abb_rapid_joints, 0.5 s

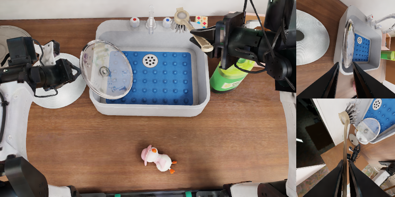R joints 7 88 116 -65 -42 91, 350 -99 443, 51 73 -45, -61 -5 -79, 14. L joints 10 93 78 -48 30 -10, 393 236 196, 47 -42 -78, 10 -85 52, 32. Camera 31 16 894, 36 -2 -93, -3 -100 1
T_ROB_R: MoveAbsJ [7.4,88.1,115.7,-64.6,-41.6,90.9], vmax, fine, tool0;
T_ROB_R: g_MoveTo 13.7;
T_ROB_L: MoveAbsJ [10.1,92.7,77.5,-48.2,29.6,-10.5], vmax, fine, tool0;
T_ROB_L: g_MoveTo 31.7;

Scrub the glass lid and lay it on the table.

T_ROB_R: g_MoveTo 0.0;
T_ROB_L: MoveAbsJ [6.7,98.7,73.7,-39.4,29.0,-15.0], vmax, fine, tool0;
T_ROB_L: g_MoveTo 32.9;
